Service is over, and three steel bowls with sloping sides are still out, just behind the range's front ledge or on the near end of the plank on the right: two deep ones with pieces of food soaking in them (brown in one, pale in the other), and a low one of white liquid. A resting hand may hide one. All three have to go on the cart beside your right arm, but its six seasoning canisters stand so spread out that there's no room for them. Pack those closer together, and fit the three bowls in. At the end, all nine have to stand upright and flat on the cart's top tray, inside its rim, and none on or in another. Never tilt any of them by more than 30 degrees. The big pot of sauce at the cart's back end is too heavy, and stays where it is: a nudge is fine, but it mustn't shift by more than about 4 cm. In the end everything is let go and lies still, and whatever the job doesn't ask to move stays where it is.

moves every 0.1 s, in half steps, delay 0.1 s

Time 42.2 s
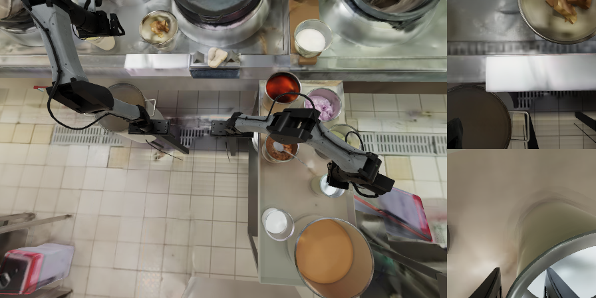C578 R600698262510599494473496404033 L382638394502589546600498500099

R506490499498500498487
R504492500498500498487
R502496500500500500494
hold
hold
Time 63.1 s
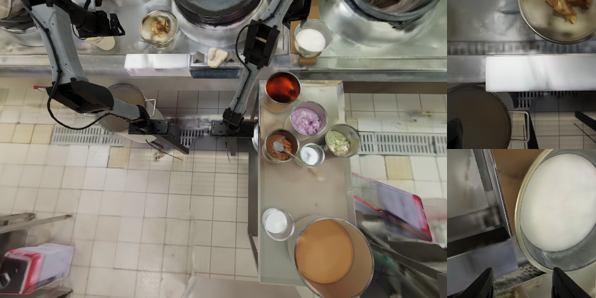C578 R566667421534594506592468478044 L382638394502589546600498500099

R503486506499490494500
R502486504499494494500
R500486504500494496500
R500486504502496496500
R498492504
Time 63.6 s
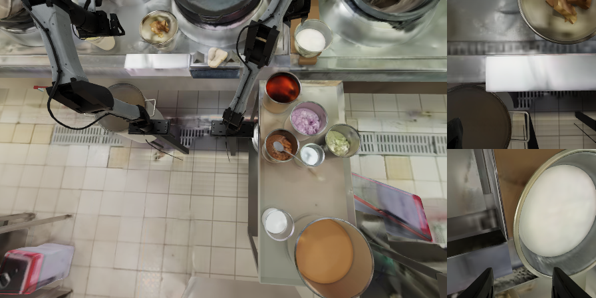C578 R566666422535593506593466483044 L382638394502589546600498500099

R498496502
R498496502
hold
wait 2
R500516500
R500536500
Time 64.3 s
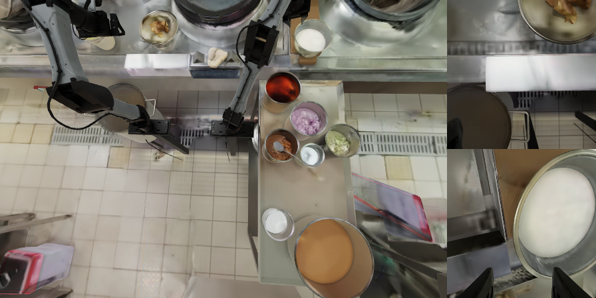C578 R566666423536593507592465484044 L382638394502589546600498500099

R503556492
R511554491
R517546490
R519542490
R521532488
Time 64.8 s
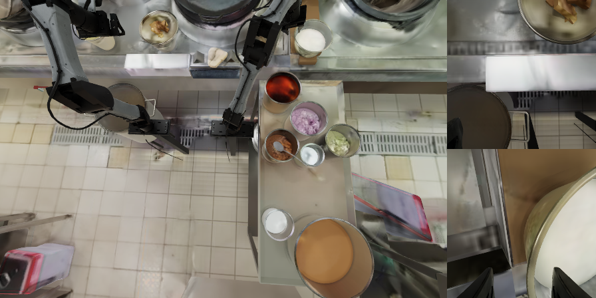C578 R568680426536593507593465486044 L382638394502589546600498500099

R523526486
R521522486
R519522486
R513512491
R511504493
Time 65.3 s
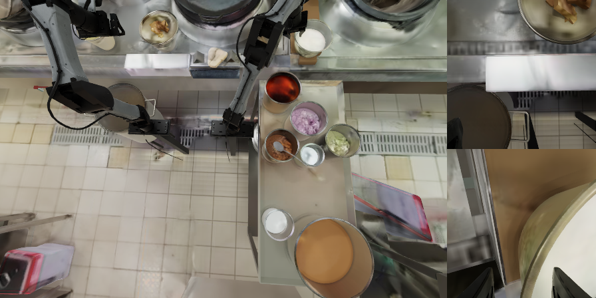C578 R572685426538592508592464485044 L382638394502589546600498500099

R508504495498500504488
R508504495498500504488
R508506495498502504494
R508508495
R508508495
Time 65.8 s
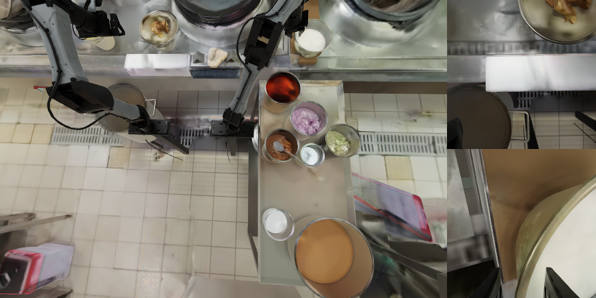C578 R572685426538592508592464486033 L382638394502589546600498500099

R508510495
R506508495500502504487
R502504498500502502487
R498502500500500502494
hold
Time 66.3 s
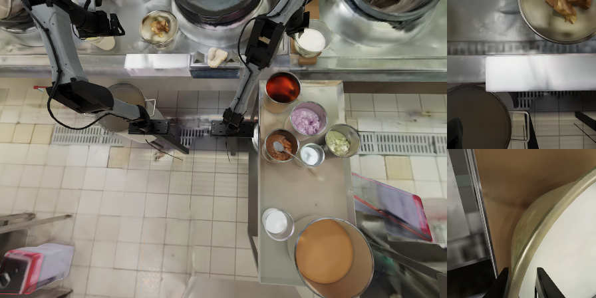C578 R574686425537593507592464485021 L382638394502589546600498500099

hold
hold
R500500500500500500480
R500500500500500500480
R500498502500500498495
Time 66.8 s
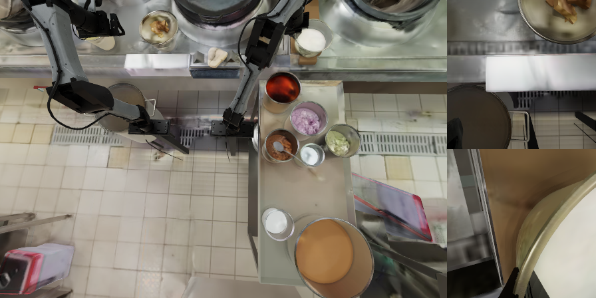C578 R573686425535593507593467485005 L382638394502589546600498500099

R506496499
R506496499
R506496497
R506484499
R506472497
R506454499
